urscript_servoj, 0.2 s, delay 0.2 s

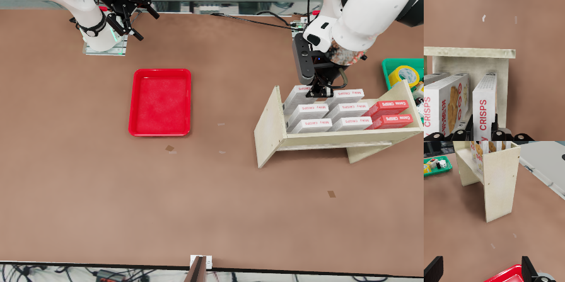R joints 25 -48 18 -154 57 146 -59, 313 -166 439, 34 69 -64, 90 -44 0, 89. L joints -15 -5 -9 -107 -1 103 61, 491 299 402, 2 -3 -100, -100 -10 -2, 22. Camera 866 21 1045, -32 0 -95, -2 100 1
servoj([0.4329, -0.8299, 0.3189, -2.6912, 0.9913, 2.5396, -1.0264]) # right
rq_move(0) # right
servoj([-0.2568, -0.0870, -0.1561, -1.8615, -0.0227, 1.7958, 1.0610]) # left
rq_move(192) # left

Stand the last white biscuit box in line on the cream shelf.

servoj([0.4330, -0.8223, 0.3201, -2.6863, 0.9929, 2.5427, -1.0265]) # right
servoj([-0.2561, -0.0531, -0.1580, -1.8304, 0.0082, 1.8044, 1.0703]) # left
rq_move(195) # left
